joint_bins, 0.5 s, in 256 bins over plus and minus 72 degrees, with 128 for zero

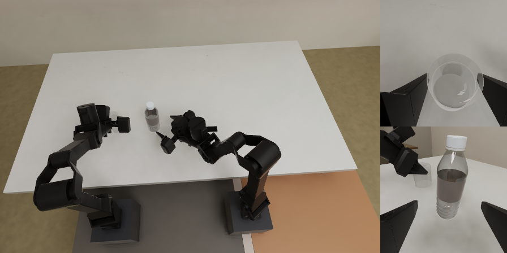R joints 37 101 30 56 -15 -3, 323 45 101, 60 76 -24, 78 -62 0, 86. L joints 8 86 37 7 11 9, 385 270 74, 75 -8 -65, -11 -99 0, 61. Camera -133 -32 856, 51 -2 -86, -7 -100 -1

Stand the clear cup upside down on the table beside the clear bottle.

128 128 128 128 127 128 254 128 130 126 133 129 128 232
